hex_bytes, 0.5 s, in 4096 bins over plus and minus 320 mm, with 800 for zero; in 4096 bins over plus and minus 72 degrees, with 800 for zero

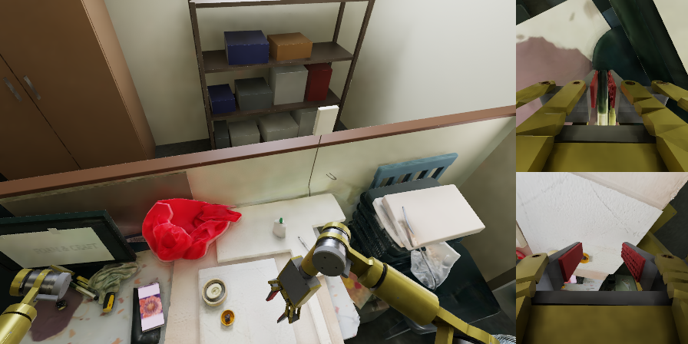R 67 812 222, -33 93 -17, 46 0 -89, 57. L -697 952 344, -34 88 32, 39 -18 90, 14. Base. Camera 982, 1 72 70, 100 -2 0

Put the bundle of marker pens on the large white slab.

8008008008008008004C18528396B47FF7FB7F8E61800800800
